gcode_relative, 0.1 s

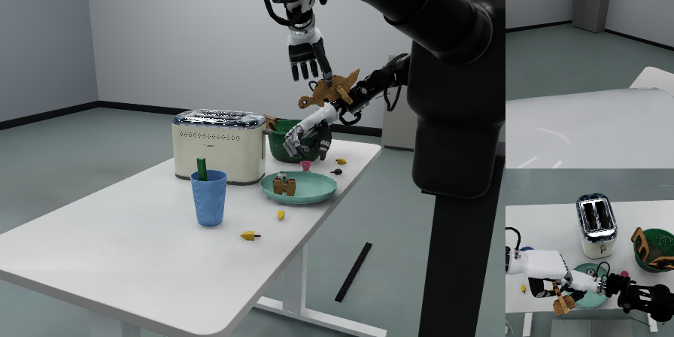R 274 124 93, -56 76 -31, 78 62 10, 30, tips -45 122 184, -47 173 203, -49 123 148, -68 130 137, -88 137 128. L 258 93 254, -56 -25 -79, 48 -87 -7, 10, tips 37 118 189, 39 166 199, 43 125 148, 65 130 141, 85 134 133. Camera -102 1095 403, 46 -83 -31, -88 -48 0

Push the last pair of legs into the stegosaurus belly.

T1 G91 G1 X4.0 Y-0.3 Z-4.4 A-2.1 B-4.9 C3.5 S38.7
T1 M100 (thumb) 0.0 -1.0 0.5
T1 M100 (index) 0.2 1.0 0.0
T2 G91 G1 X0.0 Y0.0 Z0.0 A0.0 B0.0 C0.0 S0.0
